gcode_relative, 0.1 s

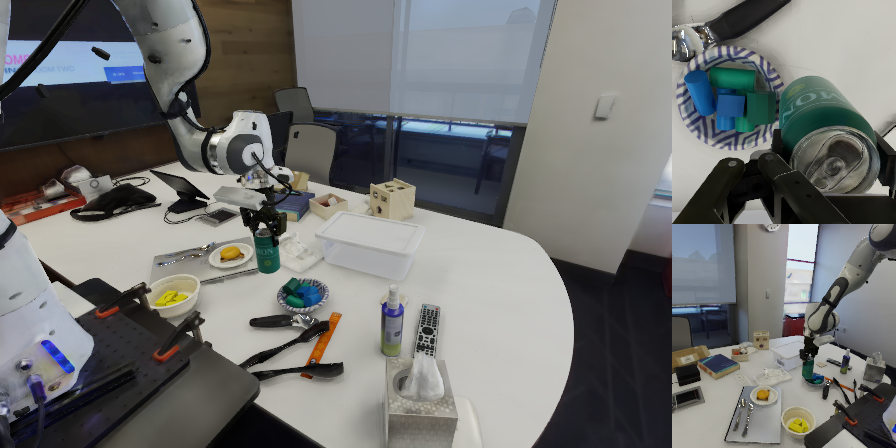R 500 -37 192, -3 0 -100, -6 100 0, 63. Camera -61 -624 649, 75 48 -46, 52 -85 -2

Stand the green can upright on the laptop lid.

G91 G1 X-2.0 Y11.0 Z0.2 A-0.1 B0.0 C-0.3 S23.0
